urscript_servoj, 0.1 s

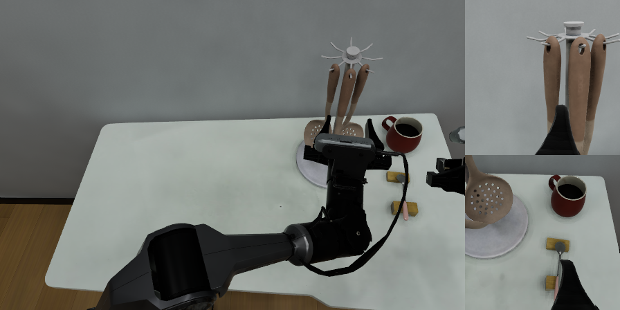R joints 0 65 -35 -9 17 7, 316 -302 343, 75 2 -67, 3 -100 0, 37. L joints -67 131 -93 -71 -65 55, 380 -122 380, 99 -16 4, -16 -99 -2, 64. Camera -1 -3 877, 53 16 -83, 8 -99 -14
servoj([-0.0072, 1.1295, -0.6058, -0.1516, 0.3004, 0.1183]) # right
rq_move(160) # right
servoj([-1.1631, 2.2821, -1.6166, -1.2326, -1.1424, 0.9616]) # left
rq_move(91) # left

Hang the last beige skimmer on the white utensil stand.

halt
